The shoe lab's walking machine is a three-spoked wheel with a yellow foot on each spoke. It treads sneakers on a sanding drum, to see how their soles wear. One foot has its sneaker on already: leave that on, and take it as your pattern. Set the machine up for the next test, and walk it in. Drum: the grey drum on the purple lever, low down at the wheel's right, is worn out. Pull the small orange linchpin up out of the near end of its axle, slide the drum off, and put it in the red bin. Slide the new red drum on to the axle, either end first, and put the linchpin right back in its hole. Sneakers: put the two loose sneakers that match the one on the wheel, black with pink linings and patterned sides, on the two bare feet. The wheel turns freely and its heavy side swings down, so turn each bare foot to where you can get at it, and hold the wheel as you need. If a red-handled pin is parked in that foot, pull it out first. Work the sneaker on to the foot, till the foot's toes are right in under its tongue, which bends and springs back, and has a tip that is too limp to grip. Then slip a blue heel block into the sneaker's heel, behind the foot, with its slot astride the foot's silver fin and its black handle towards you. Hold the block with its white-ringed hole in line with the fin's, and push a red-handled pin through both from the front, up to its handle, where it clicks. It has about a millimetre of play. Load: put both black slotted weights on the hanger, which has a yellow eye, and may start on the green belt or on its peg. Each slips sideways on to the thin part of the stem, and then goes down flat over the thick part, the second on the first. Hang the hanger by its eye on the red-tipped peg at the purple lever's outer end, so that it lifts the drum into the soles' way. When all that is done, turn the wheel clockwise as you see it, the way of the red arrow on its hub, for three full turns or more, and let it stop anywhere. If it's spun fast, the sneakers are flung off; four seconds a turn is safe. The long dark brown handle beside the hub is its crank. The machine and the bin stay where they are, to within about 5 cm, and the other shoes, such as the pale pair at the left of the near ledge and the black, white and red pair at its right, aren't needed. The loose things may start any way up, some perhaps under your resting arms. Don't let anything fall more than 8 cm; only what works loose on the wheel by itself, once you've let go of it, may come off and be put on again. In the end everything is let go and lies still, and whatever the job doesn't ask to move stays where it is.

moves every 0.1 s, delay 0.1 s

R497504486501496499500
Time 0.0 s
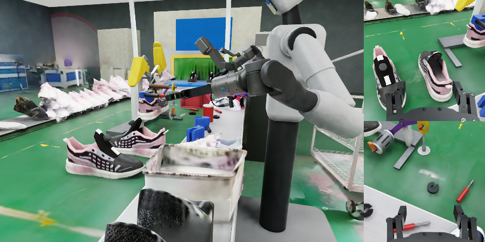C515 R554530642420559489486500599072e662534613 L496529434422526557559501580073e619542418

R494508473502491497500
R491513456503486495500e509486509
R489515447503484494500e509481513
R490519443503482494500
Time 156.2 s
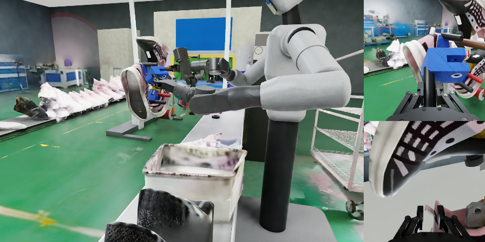C515 R481514575406508532467478408021e594533609 L477519480439484578579500562017e590517396

R542496474500499503500
R529506462495493510507
R515514454490488516507e528525484
R507522452484486512512e525525480
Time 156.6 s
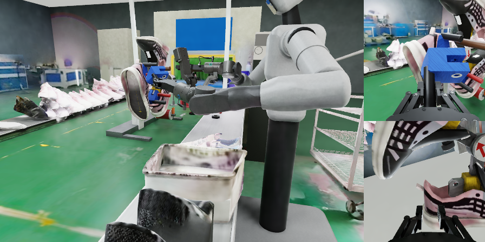C515 R495513562404493526478466408027e602540606 L477519480439484578579500562017e590517396

R504521453478485507509
R503512456477484502511
R503511458478482496507
R502498455479486490500
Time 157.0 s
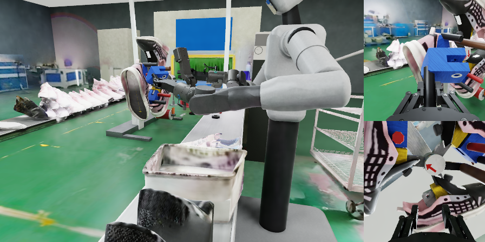C515 R496519546400495508497440420038e607546600 L477519480439484578579500562017e590517396

R500490451480490485500
R496477450483496487500
R493475457488503488500
R493480465493503491500
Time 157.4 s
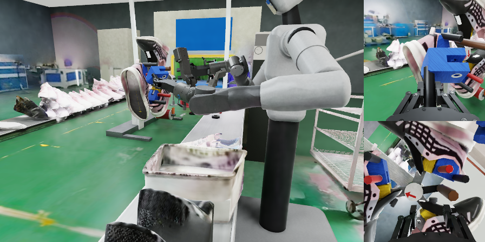C515 R495516529401516499488423438040e599547587 L477519480439484578579500562017e590517396

R495485474496502494500
R497493487498501497500
R499495493
R500499497
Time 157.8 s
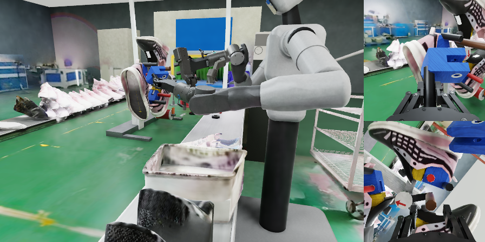C515 R493512522403524502479421443040e590545574 L477519480439484578579500562017e590517396

R501499496
R501499496
R501499496
R501499496
R501499496
R500499497
R500499498
hold
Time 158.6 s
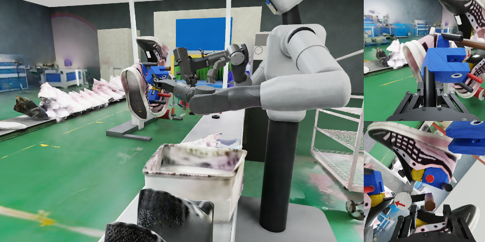C515 R494512521403524501480421443040e590545574 L477519480439484578579500562017e590517396

hold
R493499502498500500500
R485498505497500501500
R478498511
R475500513499500500500
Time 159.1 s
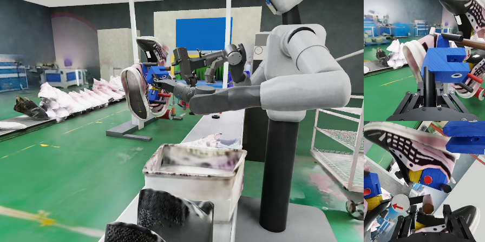C515 R490511521403523500481419444040e589544574 L477519480439484578579500562017e590517396

R479500512e489490512
R484500510e489490513
R491499505500501501460
R497500502500501500460
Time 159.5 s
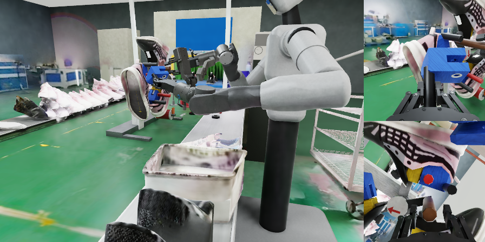C515 R482511525403523499481419445034e585541577 L477519480439484578579500562017e590517396

R500501501500500500472
R500499500500500500480
R500499500500500500480
R500499500500500500480
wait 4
R501497502495500502490 L504501502504502495490
R502495503491500504490 L508502504508504489490
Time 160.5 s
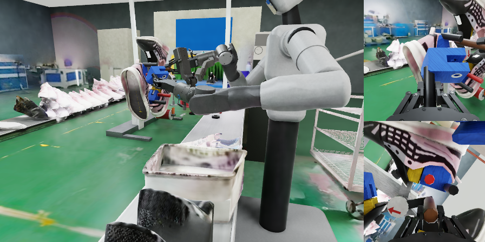C515 R482512525403523499481418446020e586541578 L477519480440484578579499561017e590517396

R503492507485500506490 L517509510510506483490
R504489510481500507490e513507512 L525515514511507479490
R505488513477501509490e517508515 L531524522508506477490
R506488515476501510490 L534531528504505477490
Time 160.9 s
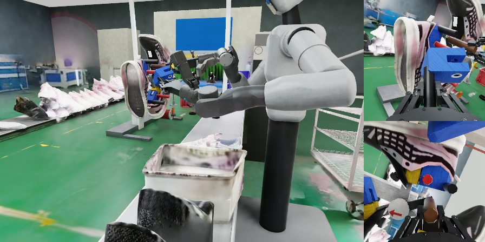C515 R483509527401515495488407467020e591545580 L484523485442488581580470552017e593517395

R507490517475501510490 L533535533503502477490
R507491519474501510490 L531537536503498477490
R507494519474501510490e529513503 L527536541505496476490
R507495520475501510490e528511502 L523534544506494476490
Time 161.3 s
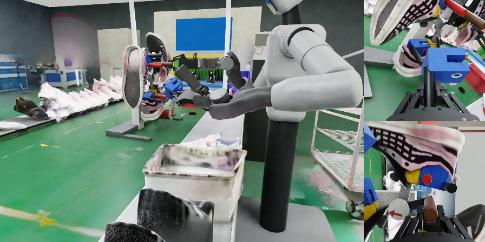C515 R485506533400499492501400504020e602551580 L496538498440504580564442551017e597519396

R508497520476501510490 L515528549506492478490
R508500521475501510490 L510524553506492478490
R508502520474501510490 L504513551505493482490
R507504519475501509490e524506489 L500506546503495486490
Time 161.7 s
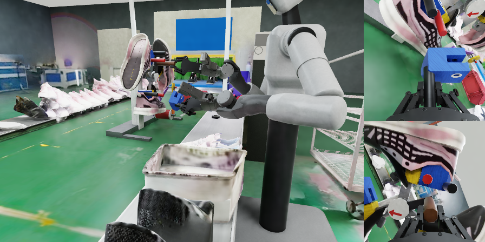C515 R487505540402482495514409540020e614555577 L500552516434521572534423553017e596534406

R506506518479501507490e517503498 L499501534502497490490
R506507516485501506490 L499500524501498493490
R506510516492501503490 L499500512501499497490
R506512516 L500499506
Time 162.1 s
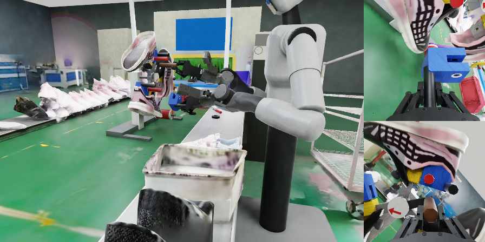C515 R489508546404473501522425563020e621557574 L500554528434529570521418553017e592544417

R505512513e507499519
R504512511e505498520
R503509507
R502507504
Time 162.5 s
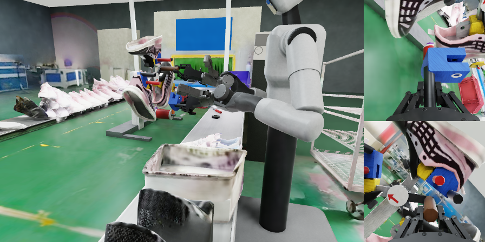C515 R491512550404473502523426564020e624557579 L500554529434528570521418553017e592544418

R501505503
R501504503
R501504502
R501504502
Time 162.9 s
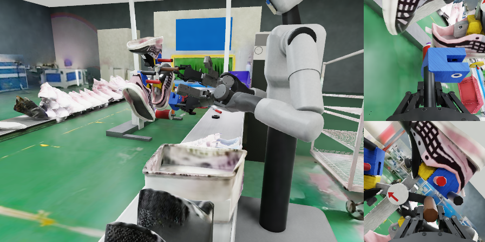C515 R491512551404472502523426564020e625557579 L500554529434528570521418553017e591545419

R501504502
R501503502
R501503502
R501503502
R501503502
R501503502
R501504502
R501503502
R501503502
R501503502 L488497502
R501503502 L476494503501499499490
R501503502 L469492504
R501503502 L469492504
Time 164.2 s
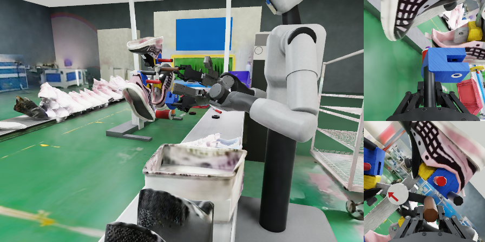C515 R491512551404472502523426564020e625557579 L494553530434528570520417552017e588546421

R501503502 L471494505501500500490
R501504502 L472497507
R501503502 L473498508
R501503502 L475498510
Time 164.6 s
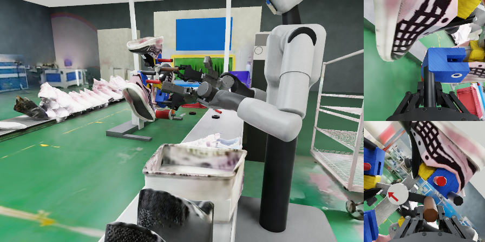C515 R491512551404472502523426564020e625557579 L482551532434528570519417551017e580547427

R501503502 L476498510
R501503502 L476498510
R501503502 L480498508
R501503502 L485499506
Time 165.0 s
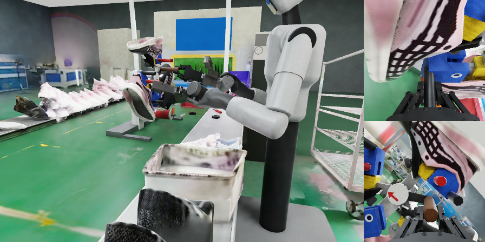C515 R491512551404472502523426564020e625557579 L472551536434528570520417551017e573547433

R501503502 L494496507504500499490
R501503502 L501492508507500497490
R501503502 L504493508507500497490
R501503502 L503495508506500498490
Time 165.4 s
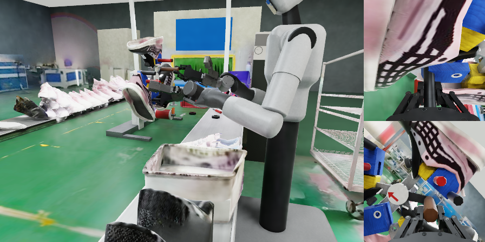C515 R491512551404472502523426564020e625557579 L470549539435525572518413546017e571548437

R501503502 L504497509504500498490
R501503502 L504499508503499498490
R501503502 L504502509
R501503502 L505504511
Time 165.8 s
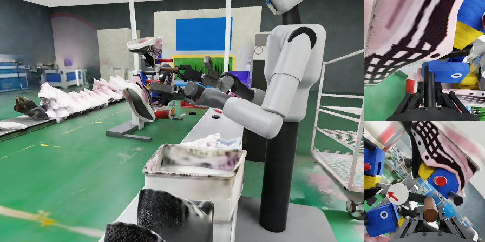C515 R491512551404472502523426564020e625557579 L471547542434522572516410541017e572549439

R501504502 L507506514
R501504502 L507506514
R501504502 L506507513
R501504502 L506507513
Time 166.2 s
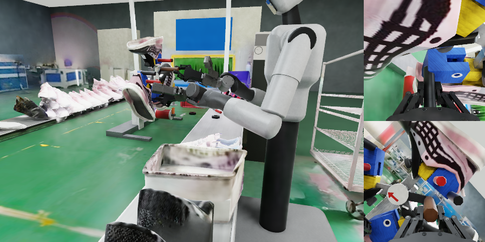C515 R491512550404472502523426564020e625557579 L473549547434522572516410541017e572550442

R501504502 L505505512501501499490
R501504502 L504502511
R501504502 L502501506
R501504502 L501500502
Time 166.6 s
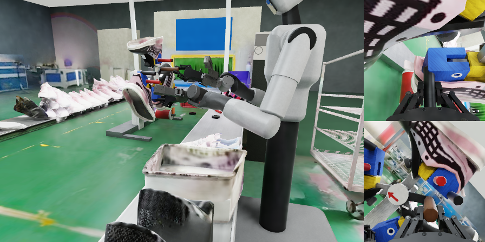C515 R491512550404472502523426564020e625557579 L475551551435521573515410540017e572551445

R501504502
R501504502
R501504502
R501504502
R501504502
R501504502
R501504502
R501504502
R501504502
R501504502
R501504502
R501504502500501500518
R501504502500501500518
R501503502501501499515
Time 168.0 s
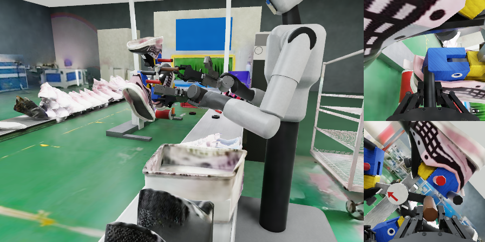C515 R491512551404472503524427564028e625557579 L475551552435522573515410540017e572551445

R500503501
hold
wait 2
R510502496
R520502493
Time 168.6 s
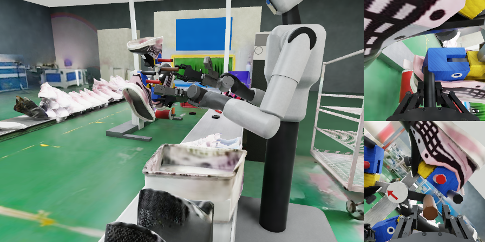C515 R492513551404472503524426563036e626557579 L475551552435522573515410540017e572551445

R533506493498499502500
R540511496497499503500
R542526508494498505500
R543534520491498508500
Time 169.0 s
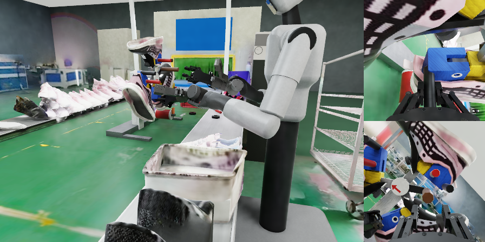C515 R505515550406467503527430566036e639556581 L475551552435522573515410540017e572551445

R541540533489500506500
R540537536486500506500
R538534541483500506500
R536533543482500504500
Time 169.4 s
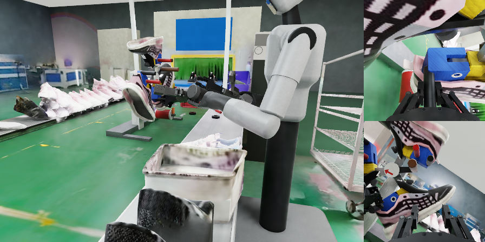C515 R522528563410457509533448579036e656551587 L475551552435522573515410540017e572551445

R535531545481501502500
R534530546479501500500
R532530546478502498500
R531530547479503496500
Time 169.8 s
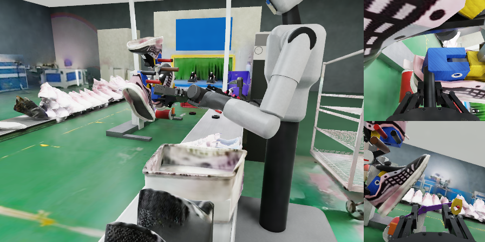C515 R536540582412459523535476591036e667543591 L475551552435522573515410540017e572551445

R530531546479505493500
R529531545478507491500e525476506
R526530540479509488500e523478502
R525530539480511485500
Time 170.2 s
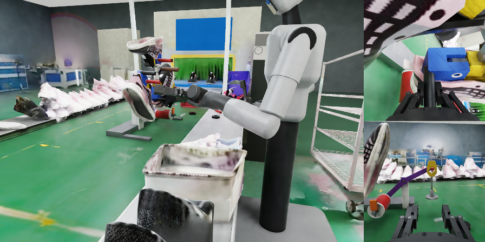C515 R549555603412484544544505590036e677534595 L475551552435522573515410540017e572551445

R521526532483514484500
R517522527486516483500
R514517520487518483500
R513512516489519484500
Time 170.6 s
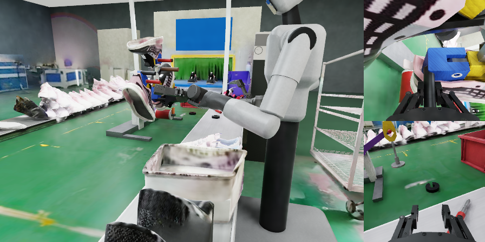C515 R556566614422515561563509577036e681531593 L475551552435522573515410540017e572551445

R508506511492518487500e489525465
R505503509494516489500e484528460
R503502507496512493500
R502500505497508496500
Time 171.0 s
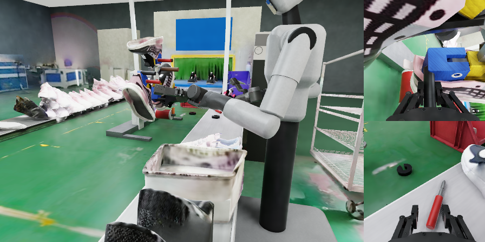C515 R560570619444536575581502559036e677539581 L475551552435522573515410540017e572551445

R501501502499504498500e494507482
Re498503486
hold
hold
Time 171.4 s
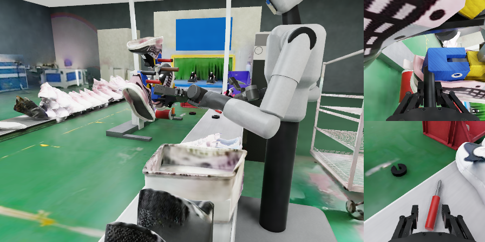C515 R560570619449538577584501555036e675543575 L475551552435522573515410540017e572551445

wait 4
R499506500
R498513501
R497519502
R497521502e498503487
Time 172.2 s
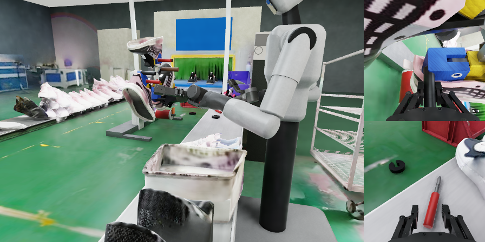C515 R560574620450539577584500555036e674543574 L475551552435522573515410540017e572551445

R498517501e498502485
R501513502
R500506501500500500463
R499502501500500500463
